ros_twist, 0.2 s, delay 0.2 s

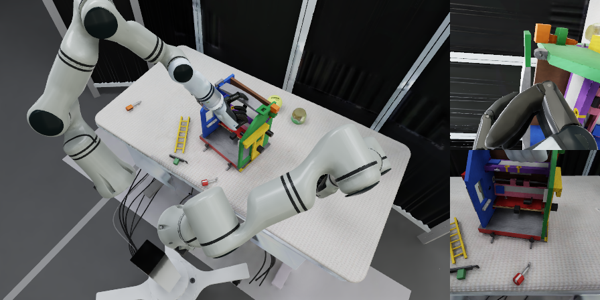R 413 -287 164, 55 82 -16, 15 -28 -95, 28, tips -16 96 110, -32 121 134, -29 87 77, -41 86 60, -60 81 54. L 447 -27 275, 100 -5 -5, -5 -7 -100, 12, tips 14 97 106, 40 108 135, 36 84 80, 48 85 63, 64 81 53. Camera -136 -338 976, 46 31 -83, 57 -82 0

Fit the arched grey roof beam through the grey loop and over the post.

right_twist: {linear: {x: 0.000, y: 0.000, z: 0.000}, angular: {x: 0.00, y: 0.00, z: 0.00}}
right_gripper: {position: 0.034}
right_thumb: {thumb_x: 0.000, thumb_y: 0.000, thumb_z: 0.000}
right_index: {index_x: 0.000, index_y: 0.000, index_z: 0.000}
right_middle: {middle_x: 0.000, middle_y: 0.000, middle_z: 0.000}
right_ring: {ring_x: 0.000, ring_y: 0.000, ring_z: 0.000}
right_little: {little_x: 0.000, little_y: 0.000, little_z: 0.000}
left_twist: {linear: {x: 0.005, y: 0.016, z: -0.002}, angular: {x: 0.00, y: 0.00, z: 0.00}}
left_gripper: {position: 0.000}
left_thumb: {thumb_x: 0.000, thumb_y: 0.000, thumb_z: 0.000}
left_index: {index_x: 0.000, index_y: 0.000, index_z: 0.000}
left_middle: {middle_x: 0.000, middle_y: 0.000, middle_z: 0.000}
left_ring: {ring_x: 0.000, ring_y: 0.000, ring_z: 0.000}
left_little: {little_x: 0.000, little_y: 0.000, little_z: 0.000}
